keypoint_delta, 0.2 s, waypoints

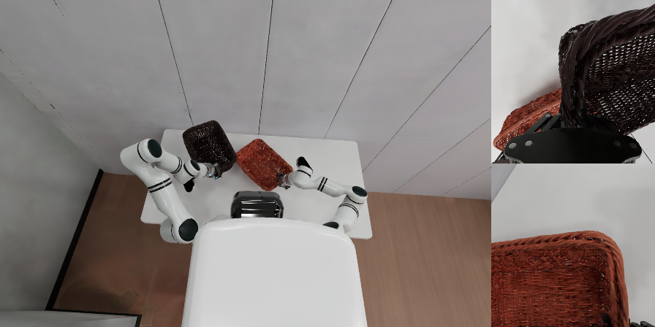R 199 1232 572, -14 93 34, 59 36 -73, 12. L -108 1112 585, 26 84 47, -39 -35 85, 15. Camera 1333, 1 87 48, 100 -2 0

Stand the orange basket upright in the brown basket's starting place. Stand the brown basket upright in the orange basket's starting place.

R451495528483502480474494504 L499481522489503498481493526
